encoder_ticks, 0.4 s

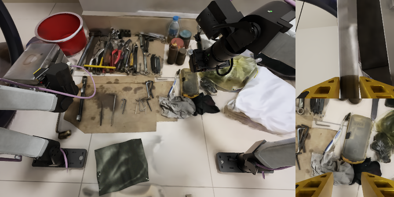R joints 38 90 88 -66 11 24, 299 -168 231, 41 8 -91, 20 -98 0, 31. L joints -10 90 22 47 -71 73, 306 466 147, 46 88 -12, -9 -8 -99, 22. Camera -32 2 617, 46 2 -89, 3 -100 -1
2477,3072,3050,1298,2173,2325,31,1934,3068,2293,2585,1237,2873,22

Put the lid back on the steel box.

2477,3072,3050,1298,2173,2325,31,1930,3131,2330,2593,1215,2823,0
